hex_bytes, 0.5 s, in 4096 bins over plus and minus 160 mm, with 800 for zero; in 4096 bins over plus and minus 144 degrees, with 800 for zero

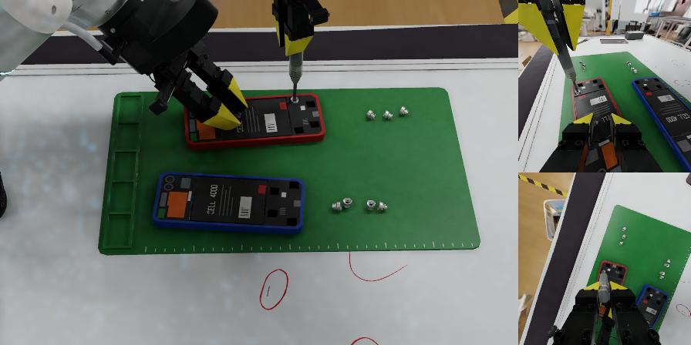R 39 729 881, 4 100 2, 36 0 -93, 14. L -28 804 850, 68 72 -17, -25 1 -97, 25. Camera 846, 0 73 68, 100 0 0

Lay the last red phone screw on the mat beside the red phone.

8A286C71D80B7D9922FFF9137CA7928007FF800B7E
